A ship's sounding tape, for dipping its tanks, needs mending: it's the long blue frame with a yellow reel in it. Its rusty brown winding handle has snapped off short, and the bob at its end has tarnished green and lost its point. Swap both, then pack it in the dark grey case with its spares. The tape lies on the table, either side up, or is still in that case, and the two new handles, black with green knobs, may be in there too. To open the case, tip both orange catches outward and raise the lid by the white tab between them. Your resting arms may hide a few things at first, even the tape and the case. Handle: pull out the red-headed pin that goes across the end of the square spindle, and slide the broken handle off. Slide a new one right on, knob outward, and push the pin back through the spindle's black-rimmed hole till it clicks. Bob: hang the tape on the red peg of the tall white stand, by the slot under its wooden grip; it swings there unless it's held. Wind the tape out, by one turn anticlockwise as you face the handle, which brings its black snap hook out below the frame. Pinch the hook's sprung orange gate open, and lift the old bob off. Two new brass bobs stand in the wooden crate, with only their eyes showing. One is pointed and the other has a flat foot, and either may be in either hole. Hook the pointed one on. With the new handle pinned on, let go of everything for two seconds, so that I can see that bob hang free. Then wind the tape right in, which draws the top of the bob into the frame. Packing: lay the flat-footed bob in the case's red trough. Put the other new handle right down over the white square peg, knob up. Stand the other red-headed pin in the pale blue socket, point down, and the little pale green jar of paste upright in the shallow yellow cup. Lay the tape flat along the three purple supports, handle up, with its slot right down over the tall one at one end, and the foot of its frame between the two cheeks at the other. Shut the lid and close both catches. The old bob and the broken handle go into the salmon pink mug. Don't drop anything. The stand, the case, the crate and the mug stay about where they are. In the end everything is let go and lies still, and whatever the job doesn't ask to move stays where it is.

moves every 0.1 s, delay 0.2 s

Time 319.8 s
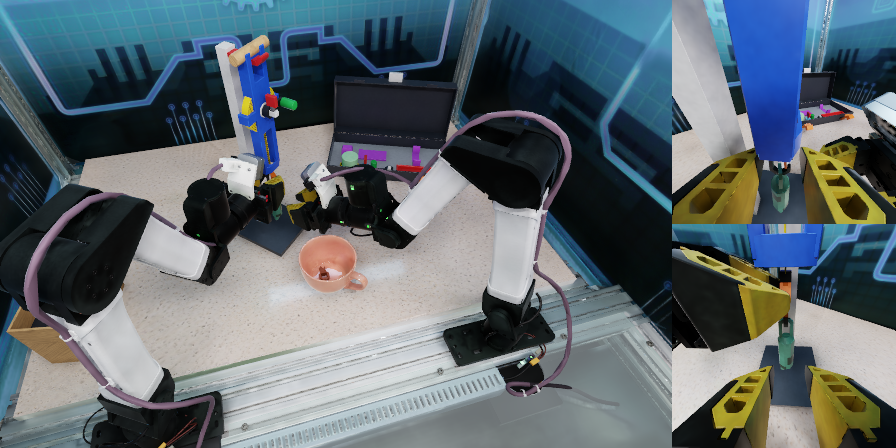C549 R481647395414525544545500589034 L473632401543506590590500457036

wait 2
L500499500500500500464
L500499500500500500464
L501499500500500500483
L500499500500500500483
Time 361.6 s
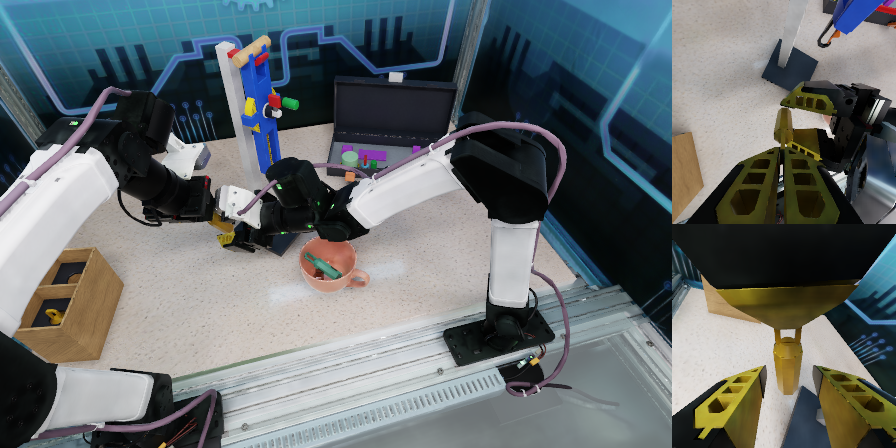C549 R451634368408534519504459591050 L450623363520589540598483489004

R499497499
hold
hold
hold
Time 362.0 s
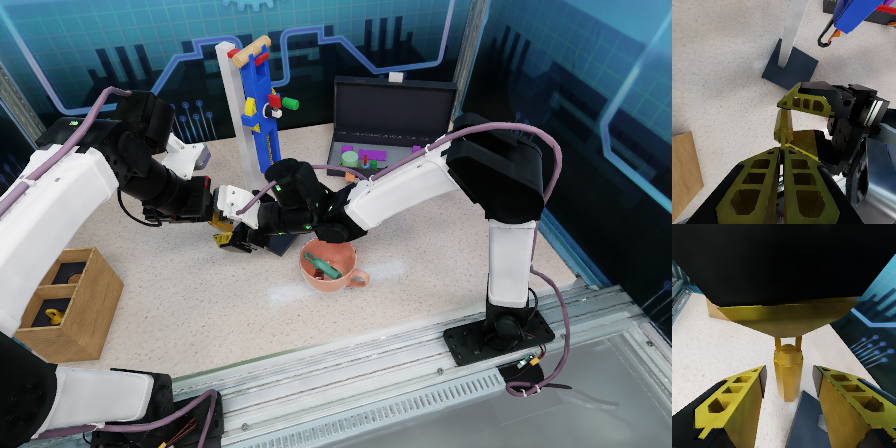C549 R450633368407532518504460592050 L450623363520589540598483489004

hold
R500501500500500499460
R500501500500500499460
R500501500500500499470
R501501501500501499479
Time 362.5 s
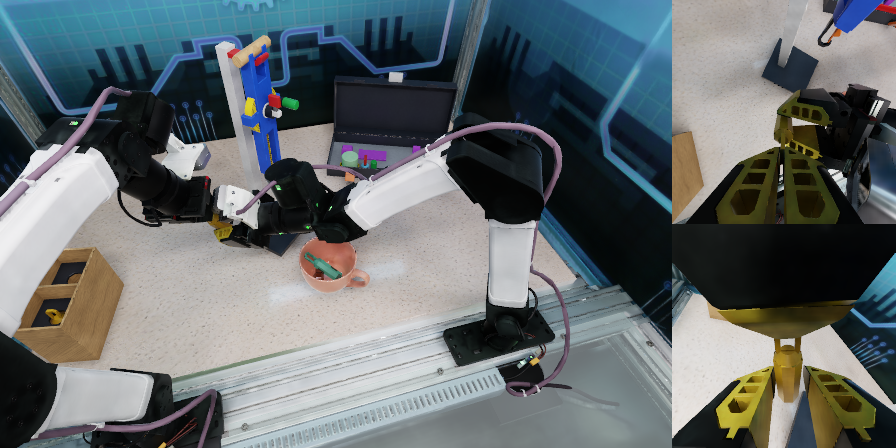C549 R450633368407532517504460592026 L450623363520589540598483489004

R501501501500501499479
R501501501500501499479
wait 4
L500500500500500500514
L500500500500500500511
L500500500500500500508
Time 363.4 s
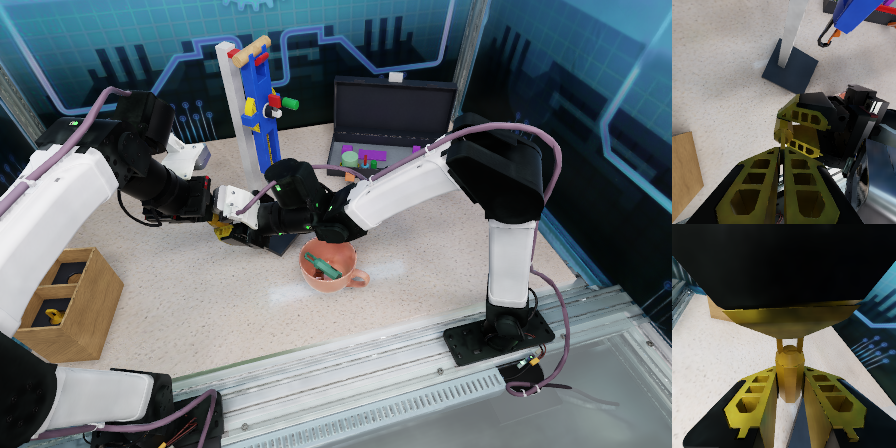C549 R450634367407532517503460592022 L450623363520589540598483489005

L503500500
R499498501 L503500500
R499498501 L503500500
R499498501 L503500500
